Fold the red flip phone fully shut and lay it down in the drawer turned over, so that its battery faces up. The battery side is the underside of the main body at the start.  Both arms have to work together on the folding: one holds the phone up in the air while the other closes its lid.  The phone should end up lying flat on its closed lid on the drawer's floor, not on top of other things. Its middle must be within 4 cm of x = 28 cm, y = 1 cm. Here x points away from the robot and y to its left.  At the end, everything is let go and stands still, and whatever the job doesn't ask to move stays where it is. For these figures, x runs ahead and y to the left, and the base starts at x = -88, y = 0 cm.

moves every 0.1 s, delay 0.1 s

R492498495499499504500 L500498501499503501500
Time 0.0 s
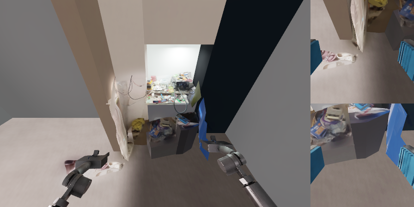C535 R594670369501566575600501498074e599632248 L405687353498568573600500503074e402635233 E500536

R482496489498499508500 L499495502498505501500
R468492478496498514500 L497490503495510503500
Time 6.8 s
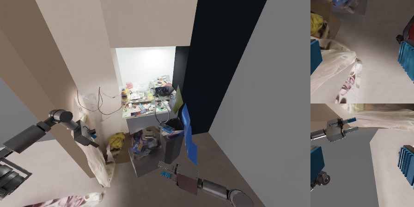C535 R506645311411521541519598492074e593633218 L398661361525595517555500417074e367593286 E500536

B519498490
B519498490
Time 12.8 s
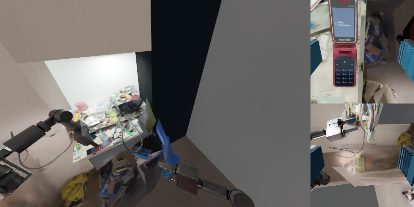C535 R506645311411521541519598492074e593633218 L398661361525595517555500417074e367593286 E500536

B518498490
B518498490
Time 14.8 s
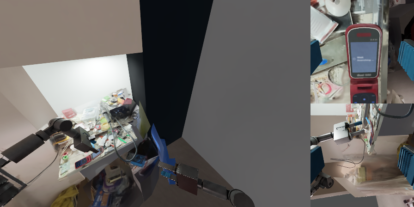C535 R506645311411521541519598492074e593633218 L396674355525595517557500418074e365599279 E500536

L498507496
L499502498
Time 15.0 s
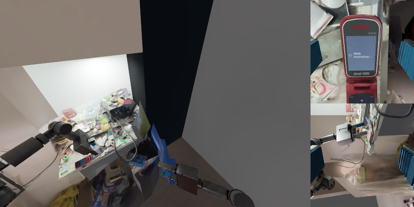C535 R506645311411521541519598492074e593633218 L396675354525595518557500418074e364600278 E500536

hold
hold
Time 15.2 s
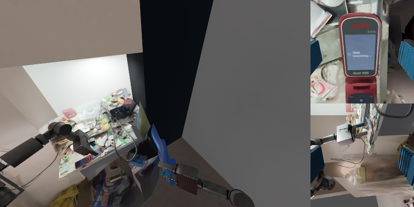C535 R506645311411521541519598492074e593633218 L395675354525595518557500418074e364600278 E500536

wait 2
L501505501500499500493
L502510502500499500493
L503513503
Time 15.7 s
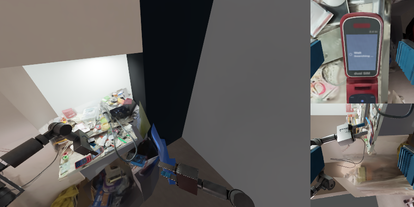C535 R506645311411521541519598492074e593633218 L396677355525595519558501418068e365601278 E500536

L503515503
L503513502
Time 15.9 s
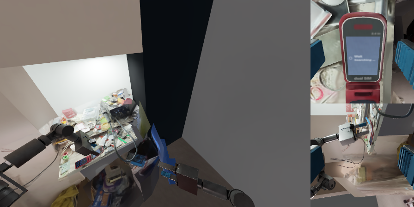C535 R506645311411521541519598492074e593633218 L396680356525595519558501418068e366602278 E500536

L503511502
L503509502
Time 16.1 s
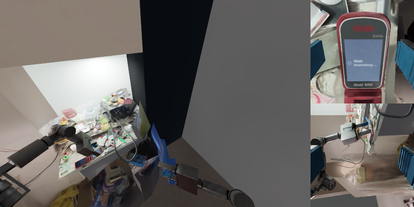C535 R506645311411521541519598492074e593633218 L397683356525595519558501418068e368603279 E500536

L502506501
L501503501
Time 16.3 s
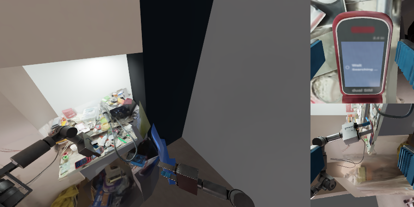C535 R506645311411521541519598492074e593633218 L397683356525595519558501418068e369603279 E500536

hold
L500501500500500500460
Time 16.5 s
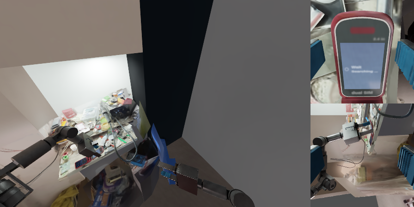C535 R506645311411521541519598492074e593633218 L397684356525595518558501418060e369603279 E500536

L500501500500500500460
L500500500500500500460
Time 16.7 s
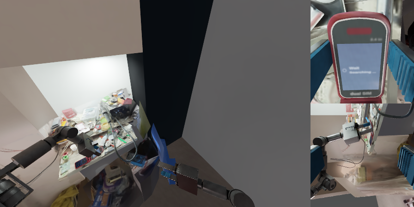C535 R506645311411521541519598492074e593633218 L397684356525595518558501418051e369603279 E500536

L500500500500500500460
L500500500500500500460
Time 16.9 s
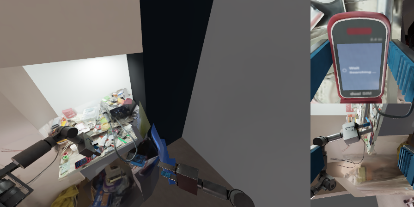C535 R506645311411521541519598492074e593633218 L397684356525595518558501418051e369603279 E500536

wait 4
L500491500
L501481499
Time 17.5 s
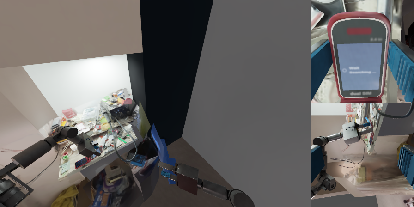C535 R506645311411521541519598492074e593633218 L397684356525595518557500418051e368603279 E500536

L504464497500503501490
L505450496500506501490
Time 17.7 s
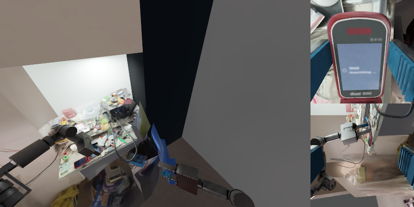C535 R506645311411521541519598492074e593633218 L399673355525595517555501416051e366600279 E500536

L523453490500510501490
L540460484500513501490
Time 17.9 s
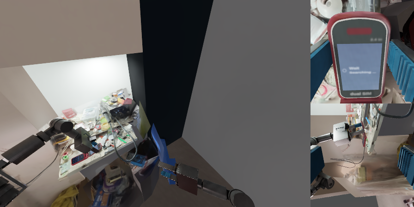C535 R506645311411521541519598492074e593633218 L404663352525596515548501412051e365598281 E500536

L551470481500516501490
L555479479499517502490
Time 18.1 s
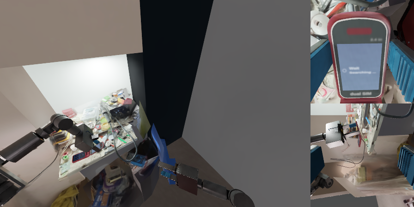C535 R506645311411521541519598492074e593633218 L416657348526596511537501407051e368597284 E500536

L556484479500517502490
L558487478500518502490
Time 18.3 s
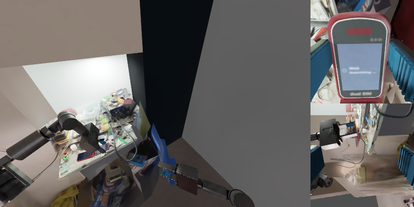C535 R506645311411521541519598492074e593633218 L428654343526596508524501403051e373598287 E500536

L559491477499519502490
L559493477500519502490
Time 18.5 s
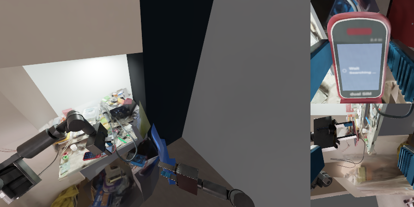C535 R506645311411521541519598492074e593633218 L441653338525597503510501400051e380598291 E500536

L560495477500519501490
L558496477500519502490
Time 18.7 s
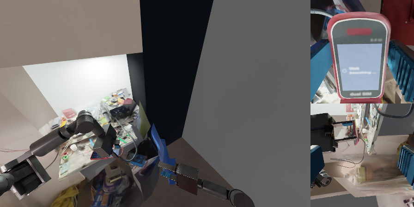C535 R506645311411521541519598492074e593633218 L451652334525597501498501400051e387598294 E500536

L559496476500520502490
L559497477499520502490
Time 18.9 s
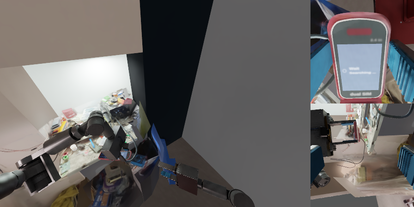C535 R506645311411521541519598492074e593633218 L463651329523597497483501401051e397598297 E500536

L556497478499518502490e558503504
L554497478500517501490e558504499
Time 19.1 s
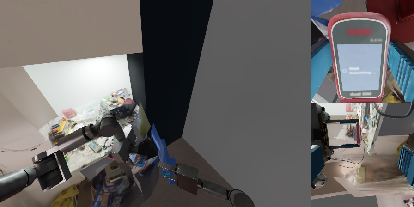C535 R506645311411521541519598492074e593633218 L478650323520598493466500406051e411598298 E500536

L538498485500512501490
L525498490500508501490
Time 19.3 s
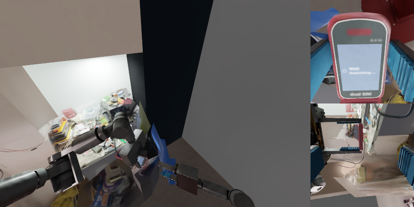C535 R506645311411521541519598492074e593633218 L486650320519598491459499409051e419597298 E500536

L512499495500504500490
L503499499e506503498
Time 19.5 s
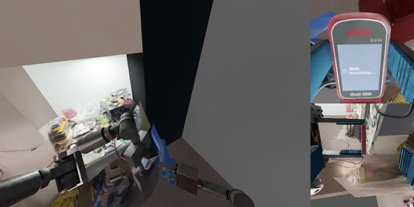C535 R506645311411521541519598492074e593633218 L488650319518598490457499410051e420597298 E500536

Le504503498
hold
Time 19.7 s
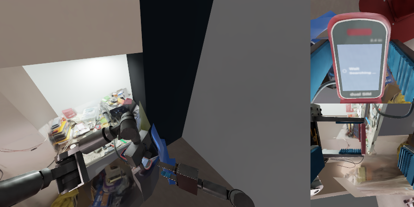C535 R506645311411521541519598492074e593633218 L487650320518598491457499410051e421597298 E500536

hold
hold
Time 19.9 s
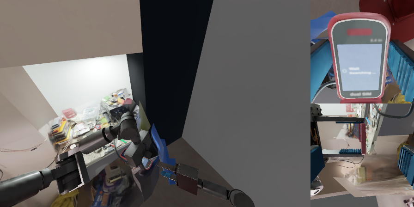C535 R506645311411521541519598492074e593633218 L487650320518598491457499410051e421597298 E500536

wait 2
R496501502500500500460
R493502503500500500460
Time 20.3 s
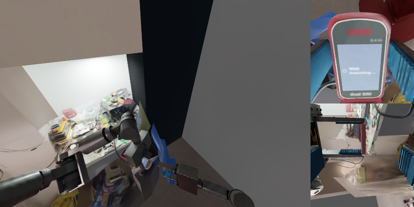C535 R505645311411521541519598491044e592633218 L487650320518598491457499410051e421597298 E500536

R487504506500500500479
R481505509500500500491e499502514
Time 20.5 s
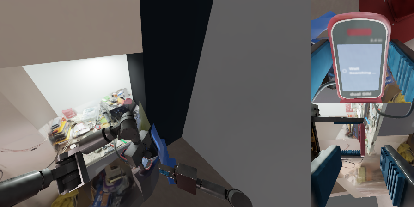C535 R502646313411521541519598491032e591634221 L487650320518598491457499410051e421597298 E500536

R478506510e500502517
R478507510
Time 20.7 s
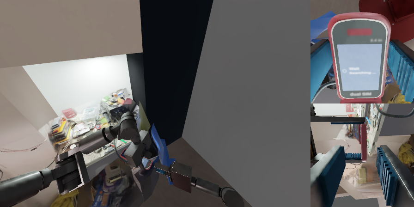C535 R497648315412521541519598491030e590634224 L487650320518598491457499410051e421597298 E500536

R479506510
R479504510
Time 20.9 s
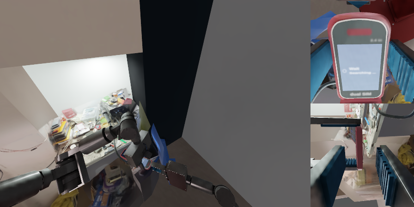C535 R493649317412521541519598491030e587634227 L487650320518598491457499410051e421597298 E500536

R485502507e502500515
R490501504e509500513
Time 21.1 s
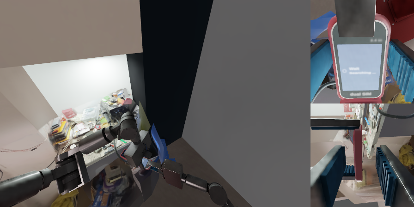C535 R489649318411521541519598491029e587634229 L487650320518598491457499410051e421597298 E500536

R496502502500500499470
R499500501500500500470
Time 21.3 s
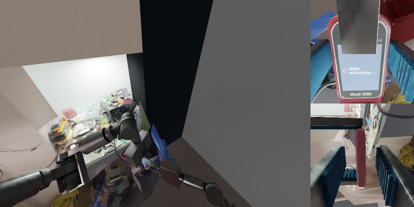C535 R489650319412521542519598491007e588634231 L487650319518598491457499410051e421597298 E500536

R500499500500500500493
R500500500500500500493
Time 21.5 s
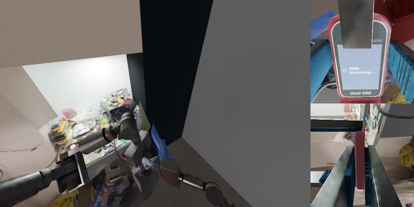C535 R489650319412521542519598491007e588634231 L487650320518598491457499410051e421597298 E500536

R500500500500500500493
hold
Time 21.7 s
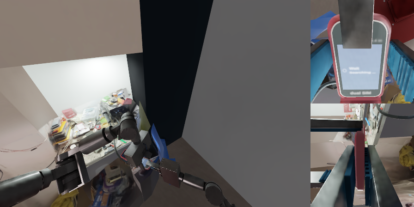C535 R489650319412521542519598491007e588634231 L487650319518598491457499410051e421597298 E500536

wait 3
L500501500500500500523
L500500500500500500523
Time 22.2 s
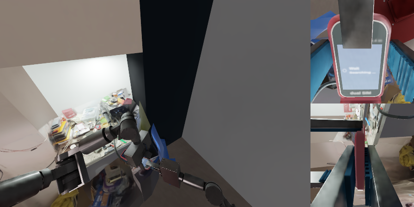C535 R489650319412521542519598491007e588634231 L487650319518598491457499410066e421597298 E500536

L500500500500500501514
hold
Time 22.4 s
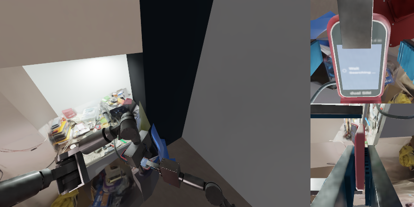C535 R489650319412521542519598491007e588634231 L488650319518598490456499410073e421597298 E500536

hold
hold
